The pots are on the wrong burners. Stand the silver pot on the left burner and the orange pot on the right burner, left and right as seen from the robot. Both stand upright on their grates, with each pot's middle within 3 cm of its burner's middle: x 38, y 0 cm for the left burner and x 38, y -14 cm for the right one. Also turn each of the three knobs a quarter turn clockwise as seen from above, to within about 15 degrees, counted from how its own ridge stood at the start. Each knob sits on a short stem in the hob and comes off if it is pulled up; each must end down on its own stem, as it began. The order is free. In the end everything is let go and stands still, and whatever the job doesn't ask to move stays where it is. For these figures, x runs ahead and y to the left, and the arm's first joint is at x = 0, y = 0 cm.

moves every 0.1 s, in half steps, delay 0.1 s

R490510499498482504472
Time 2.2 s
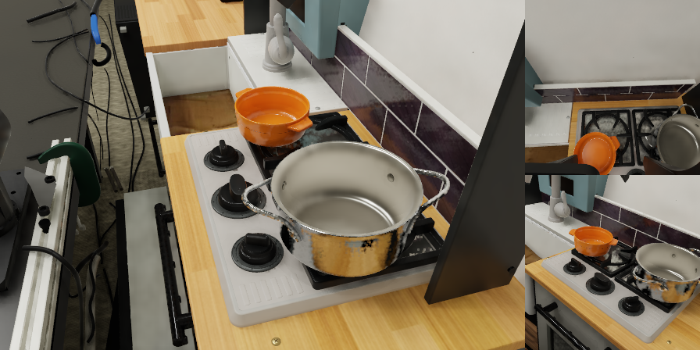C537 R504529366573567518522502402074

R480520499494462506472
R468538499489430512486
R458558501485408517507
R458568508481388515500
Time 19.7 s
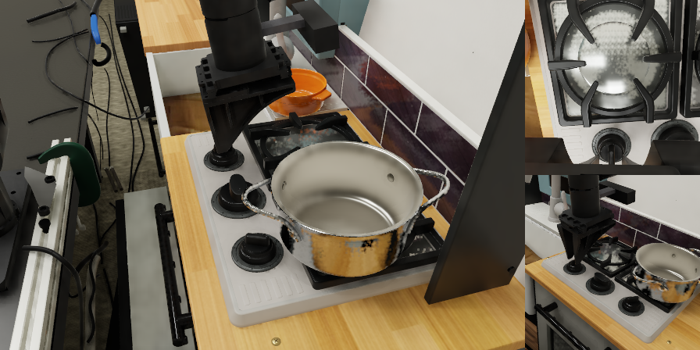C537 R487576368516599502518499402023

R498502497
R497502495
R498502497
R498502497
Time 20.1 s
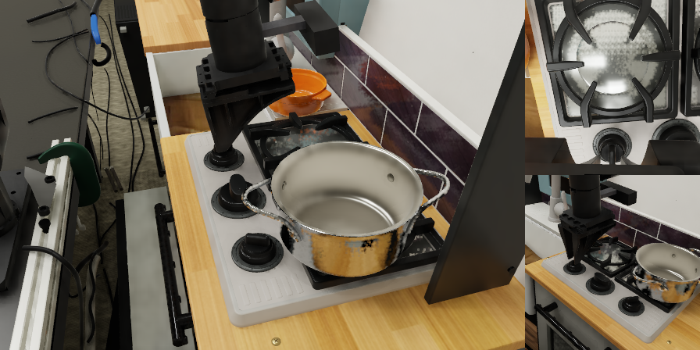C537 R487576368516599503516500401023

R496502498
R496502498
R496502498
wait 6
R503474501
R508448502
R542414480498496489500
R581392460498492475500
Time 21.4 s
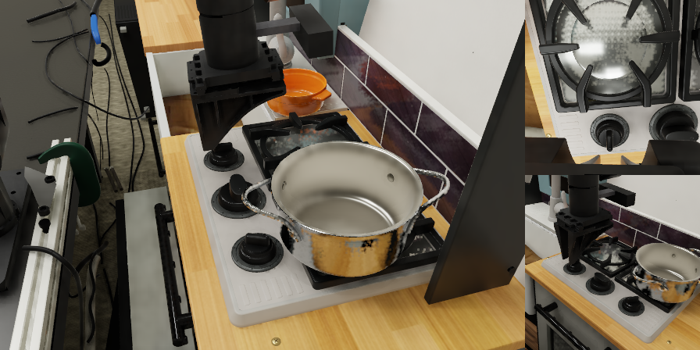C537 R485571366510599501515499401023

R595398423494486468521
R593410400488480467521
R580424394486478471510
R571428400486476474500
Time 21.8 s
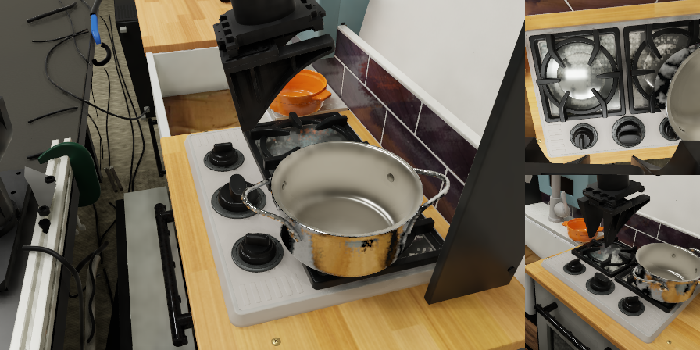C537 R497559354523597501516497401045

R549440424486478478500
R530452443486480483500
R517470470491484489500
R515472483494488490500
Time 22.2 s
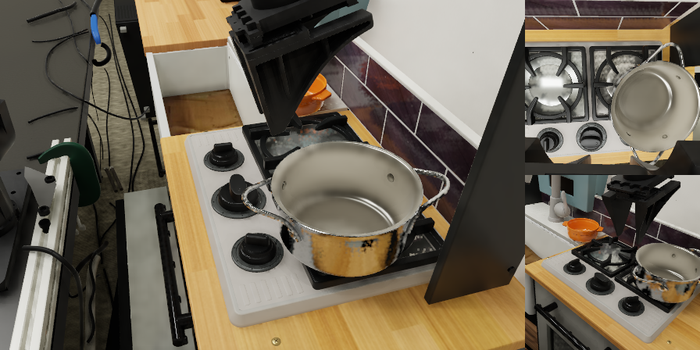C537 R502553342530595498524490403044

R515472493495492489500
R514472496498494489500
R514472496498496489500
R515472498498498489500
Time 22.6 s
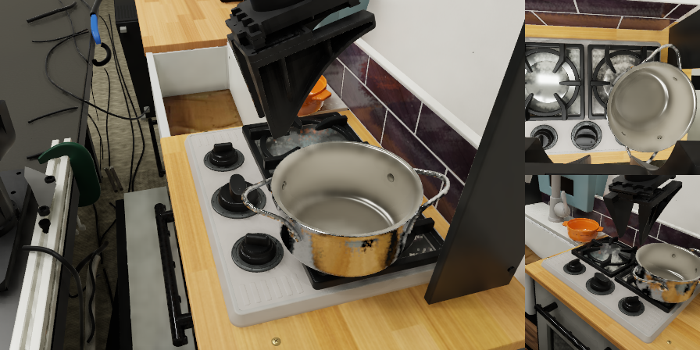C537 R502552341530595497526489404044

R512476500498498489500
R507482500498500494500
R504490500
R504496500
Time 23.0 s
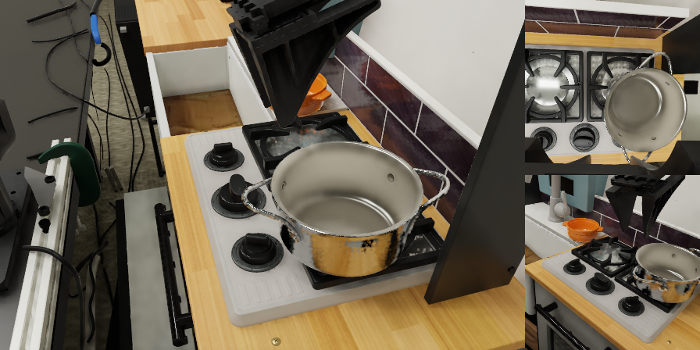C537 R504549341535594497526488404044

hold
R498504501
R498504501
R498504501
R498504501
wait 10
R505526504
R509548506
R518576510
